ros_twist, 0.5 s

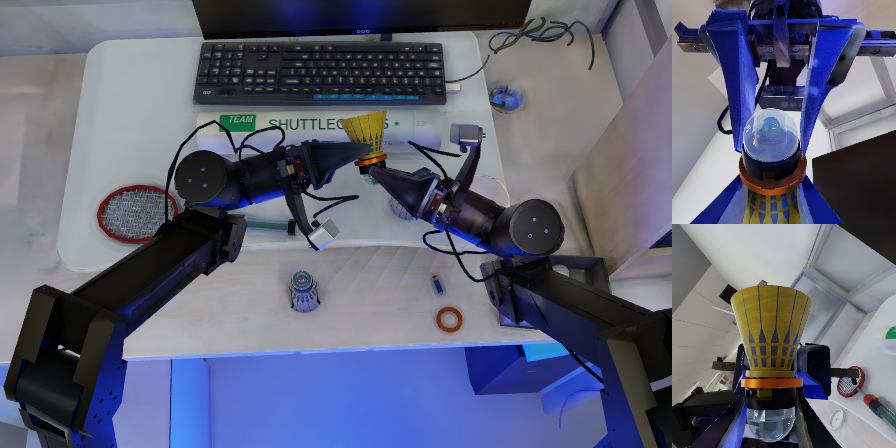R 378 -60 284, 40 88 25, 58 -3 -81, 32. L 403 -41 301, 11 -96 25, 55 -16 -82, 34. Camera 14 5 909, 43 -2 -90, -5 -100 -1

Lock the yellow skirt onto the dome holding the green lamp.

right_twist: {linear: {x: -0.001, y: -0.001, z: 0.000}, angular: {x: 0.00, y: 0.00, z: 0.00}}
right_gripper: {position: 0.051}
left_twist: {linear: {x: -0.002, y: -0.002, z: 0.000}, angular: {x: 0.00, y: 0.00, z: 0.00}}
left_gripper: {position: 0.000}
